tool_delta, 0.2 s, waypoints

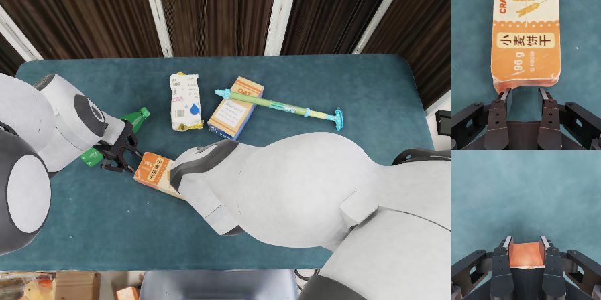R -28 820 243, -32 94 12, -36 0 -93, 36. L -280 819 343, 33 93 -14, -36 -1 -93, 36. Camera 857, -1 91 42, 100 2 0

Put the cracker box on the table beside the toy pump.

R479497513500499500501 L511499511501498501500
